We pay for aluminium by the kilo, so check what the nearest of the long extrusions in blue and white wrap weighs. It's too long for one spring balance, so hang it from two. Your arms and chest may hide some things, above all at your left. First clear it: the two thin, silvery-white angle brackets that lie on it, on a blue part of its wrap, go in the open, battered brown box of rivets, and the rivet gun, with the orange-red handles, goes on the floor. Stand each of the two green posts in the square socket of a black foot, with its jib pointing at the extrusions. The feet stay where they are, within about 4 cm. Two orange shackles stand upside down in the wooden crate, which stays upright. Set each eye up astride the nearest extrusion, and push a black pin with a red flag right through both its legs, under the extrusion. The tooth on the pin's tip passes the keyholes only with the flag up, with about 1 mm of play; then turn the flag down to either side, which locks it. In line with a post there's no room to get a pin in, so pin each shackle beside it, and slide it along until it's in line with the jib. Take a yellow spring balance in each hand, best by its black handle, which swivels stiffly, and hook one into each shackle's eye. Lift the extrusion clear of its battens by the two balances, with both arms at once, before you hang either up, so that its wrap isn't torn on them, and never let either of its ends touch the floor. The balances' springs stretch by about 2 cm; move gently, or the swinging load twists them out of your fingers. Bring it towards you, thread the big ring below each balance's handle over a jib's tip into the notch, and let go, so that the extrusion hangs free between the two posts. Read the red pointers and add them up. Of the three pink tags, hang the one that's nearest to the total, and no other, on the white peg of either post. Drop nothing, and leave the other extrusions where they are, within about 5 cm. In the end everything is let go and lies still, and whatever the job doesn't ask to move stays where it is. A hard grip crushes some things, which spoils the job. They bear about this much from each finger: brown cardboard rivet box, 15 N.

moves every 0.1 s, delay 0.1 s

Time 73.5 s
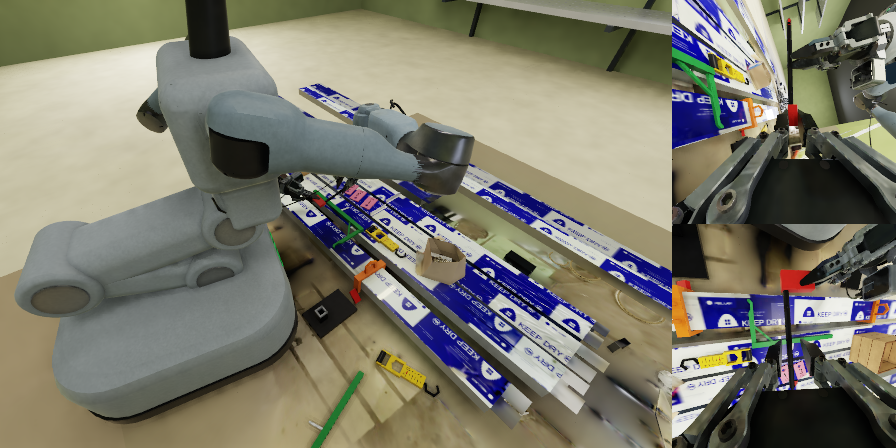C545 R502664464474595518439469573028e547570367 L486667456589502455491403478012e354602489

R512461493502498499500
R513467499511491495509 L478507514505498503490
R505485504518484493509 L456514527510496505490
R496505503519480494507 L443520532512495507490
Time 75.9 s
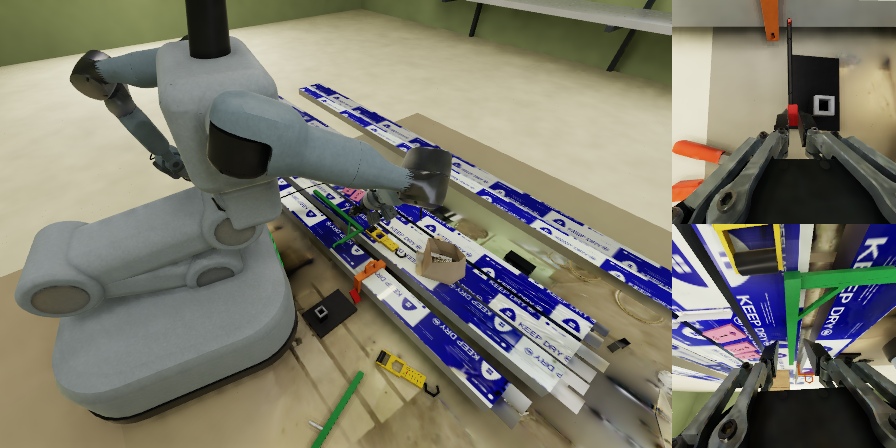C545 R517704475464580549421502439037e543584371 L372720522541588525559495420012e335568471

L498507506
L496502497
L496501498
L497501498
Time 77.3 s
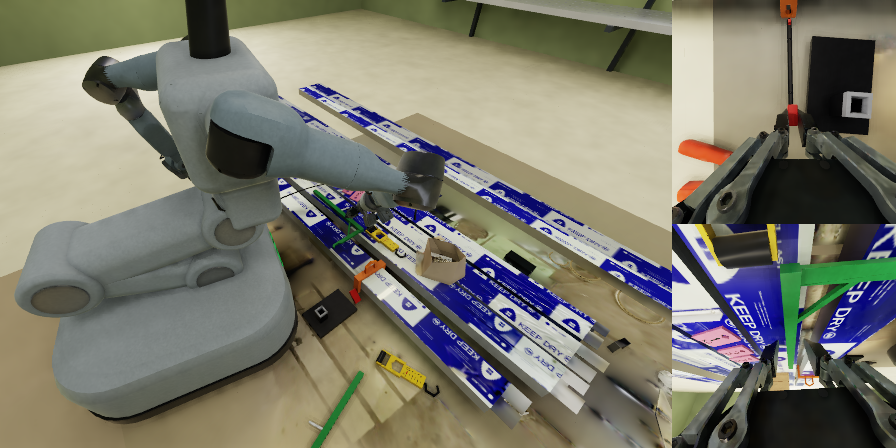C545 R513709478464580549421501439037e541588374 L371726526534591524560499420012e337573476

R497515508 L505500505
R498511506e492515502 L508500507
R499507504e493513498 L513499509
R498504503 L515499510
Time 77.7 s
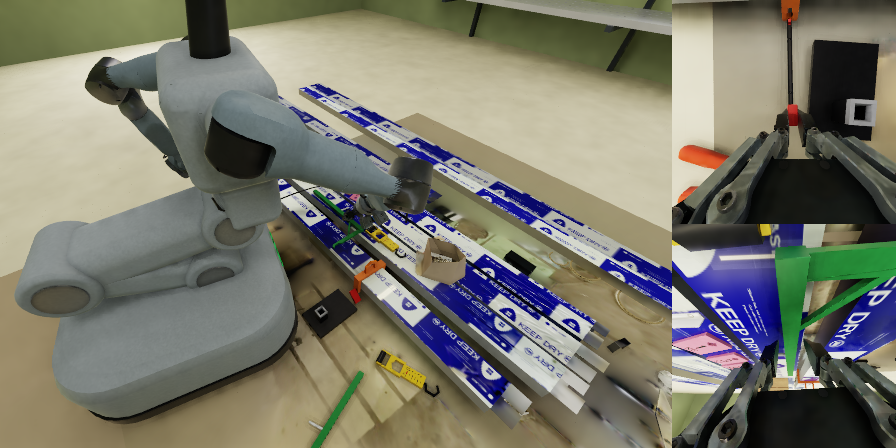C545 R511715481464580548421502439037e537594378 L373726528534591524560499420012e337573477

R501501502500501500468 L511499508
R501500502500500500468 L507498505
R500500502500500500478 L504499502
R500500502500500500488 L504499502
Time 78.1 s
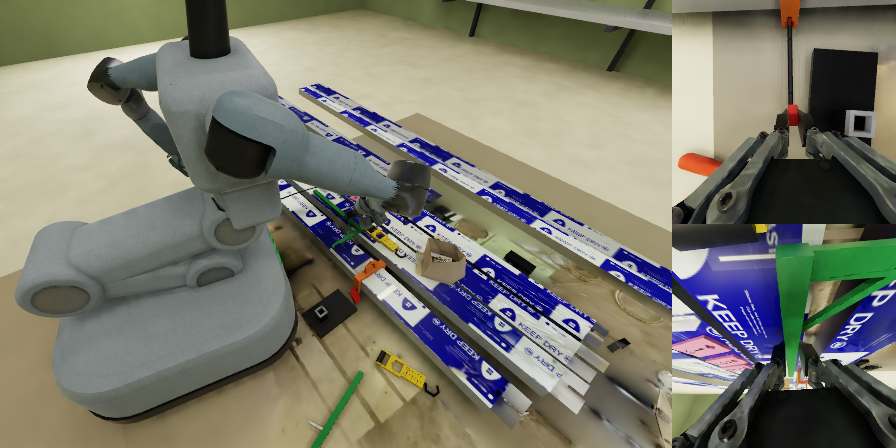C545 R511716481464580548420501439018e537595377 L375726530534591524560499420012e338574478

R500500501500500500488 L503499502
R500500501500500500488 L503499502
L503499502
L502499502
hold
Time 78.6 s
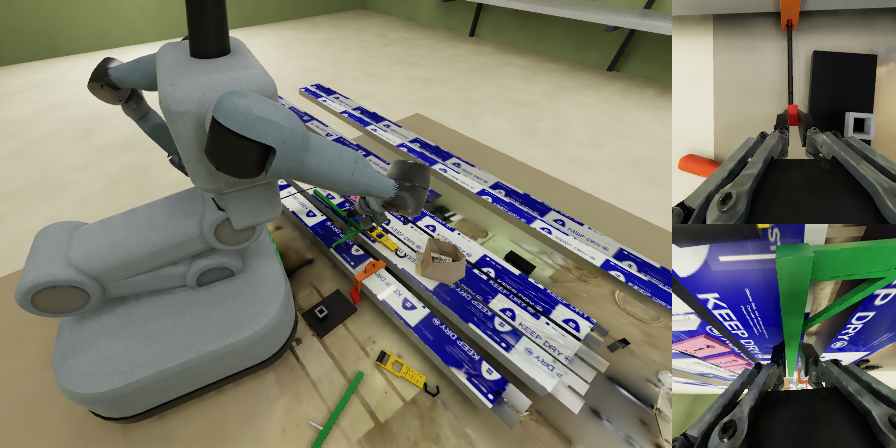C545 R511716481464580548420501439018e537595378 L376726530534591524560499420012e338574478

hold
hold
R499479500 L507500504
R499457499500501501490 L512500509
R499450493501510506490 L524499518
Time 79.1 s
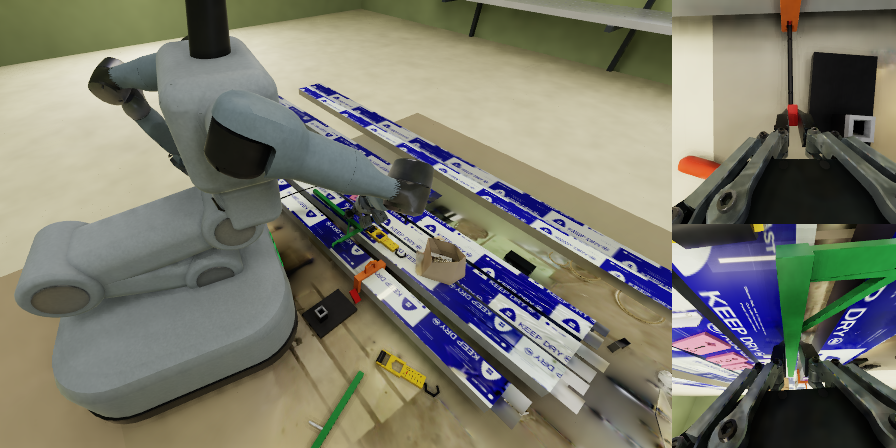C545 R511711480464580548420500440018e538593375 L377726531534591524560499420012e338575479

R495455485501519510490 L530500524
R491469475500524513490 L535499526
R487473476500526515490e491512438 L533499525
R487476474499527516490e485514439 L526499519
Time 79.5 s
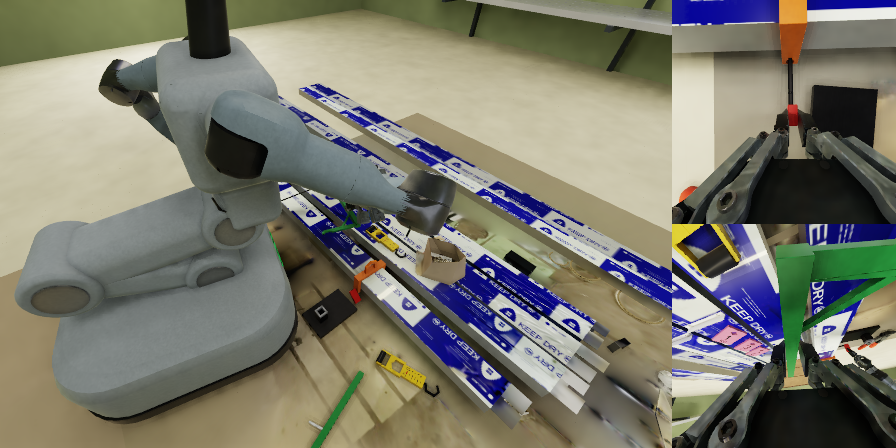C545 R511696473470576558407488467018e541589356 L389726540534591524560499420012e340578484

R488475474499527516490 L521499516
R488474474499526516490 L514500511
R487474474499526516490 L511500509
R487474474498526516490 L509501508
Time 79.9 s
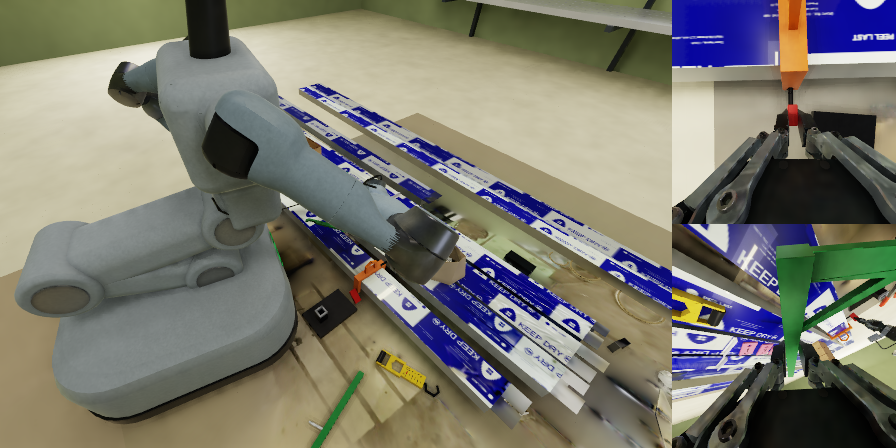C545 R507688461478572566407465507018e534593333 L397726546534591524560499420012e343581488

R486474474498526516490 L510501509
R486474474497525517490 L511500510
R485474472496524518490 L510500509e504508501
R487474473496524518490 L505501505e502506499
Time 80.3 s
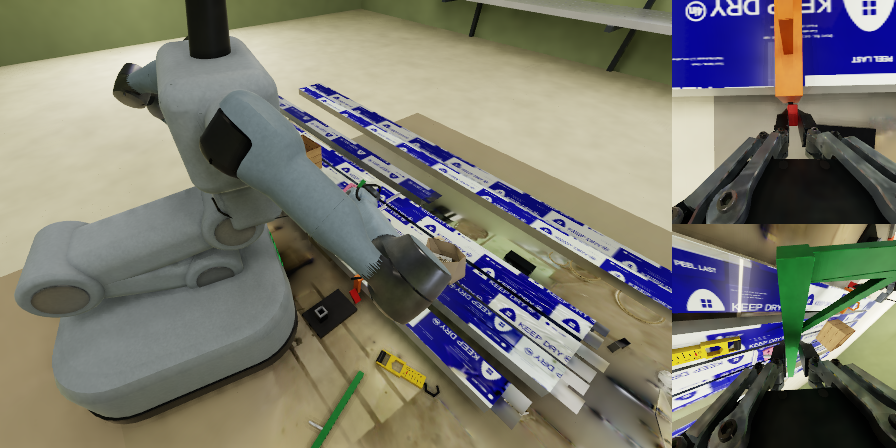C545 R502680450487571569428446543018e525592316 L402726549534591524560499420012e344582490

R486475472495523519490e477490466 L501501503
R486476471494522520490e478487468
R487475470495522521490
R488477469494520521490
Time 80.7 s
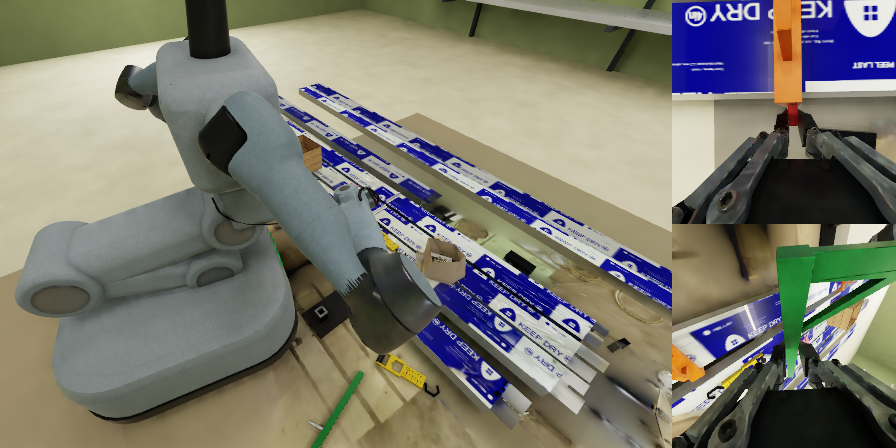C545 R497671437489574566467434568018e516587303 L403726550534591524560499420012e345584490

R488479467493519521490
R489480467493518522490
R489482465493517523490
R492485464492516524490
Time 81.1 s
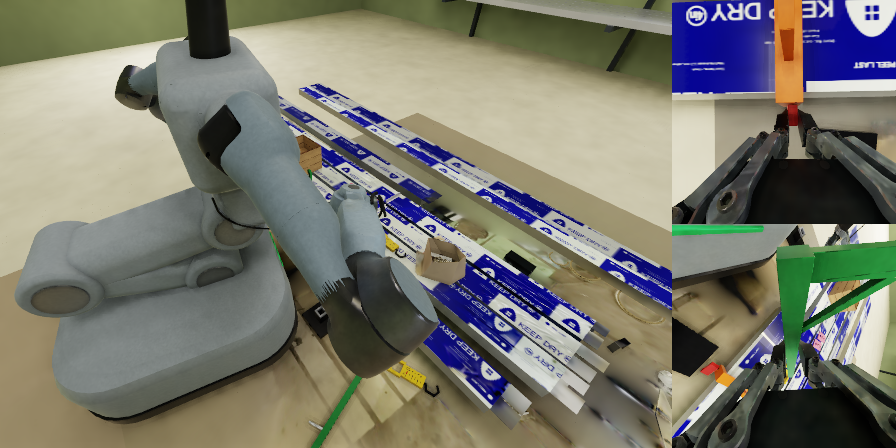C545 R491662423481576562510439578018e510575292 L402726550534591524560499420012e345584490

R493486462492516525490
R497490460492515524490
R499494457492515524490
R502499453491515524490
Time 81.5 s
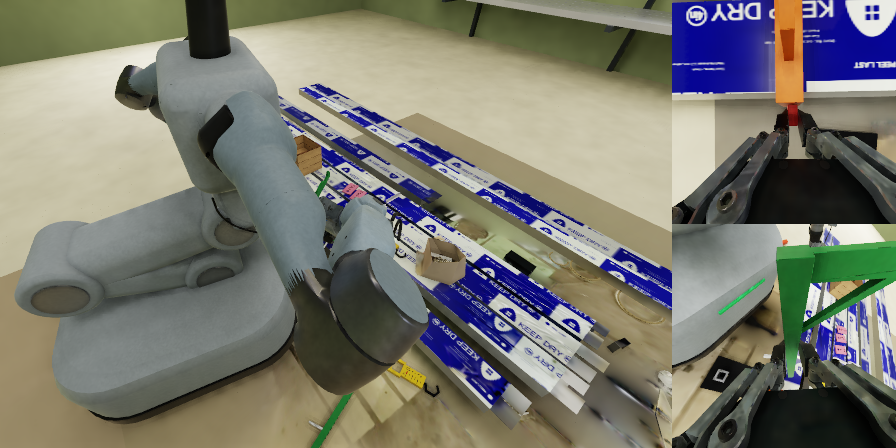C545 R487656408466572560549459577018e502561284 L402726550534591524560499420012e345584490

R504503449491516525490
R507508446491516525490
R509511442490516525490
R508510463493510514490
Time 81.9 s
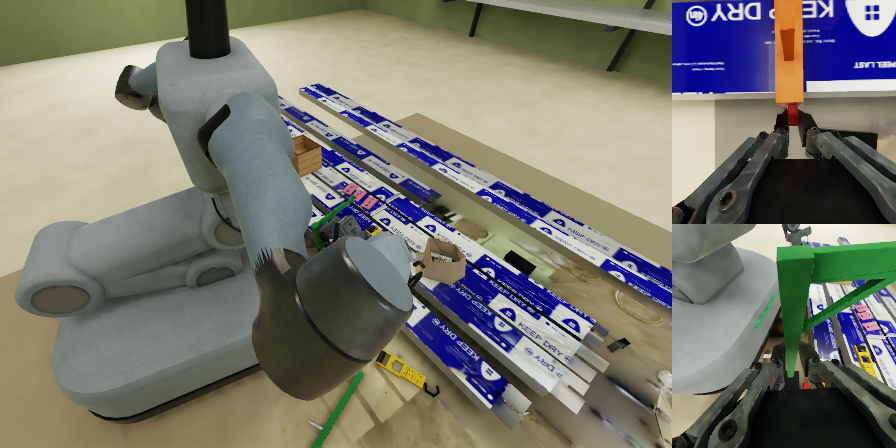C545 R487656389453563561575492566018e496550281 L402726550534591524560499420012e345584490

R505507486497503502490
hold
hold
hold
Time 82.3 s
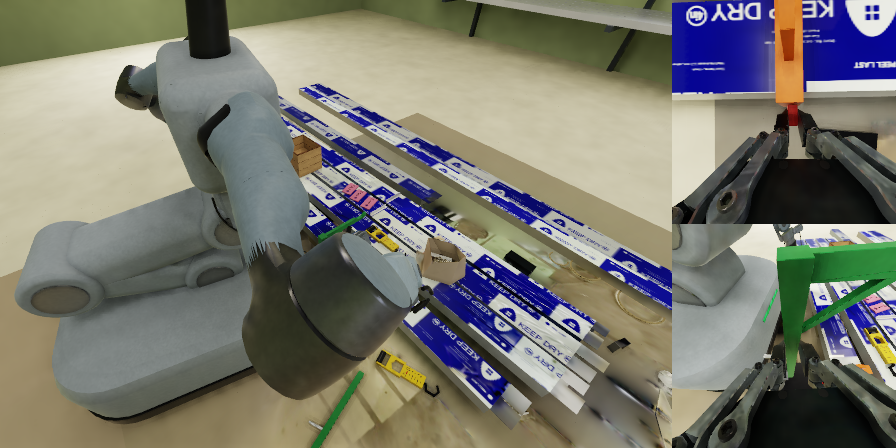C545 R489658382452563561579500561018e495548281 L402726550534591524560499420012e345584490

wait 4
R498500498
R495501497
R494501496
R494501496
R494501496
